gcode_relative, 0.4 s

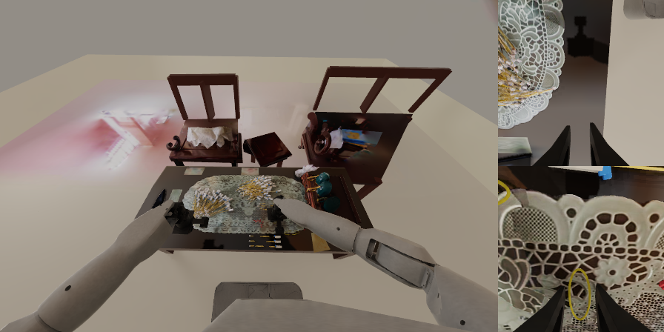R 479 -96 13, -1 -1 -100, -6 100 -1, 27. L 377 337 174, -1 0 -100, -100 2 1, 17. Base. Camera 158 59 914, 63 0 -78, 1 -100 0

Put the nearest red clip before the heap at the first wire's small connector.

T1 G91 G1 X-2.8 Y10.7 Z30.9 A-0.7 B-1.1 C-2.0 S13.5
T2 G91 G1 X0.0 Y0.0 Z0.0 A0.0 B0.0 C0.0 S17.6
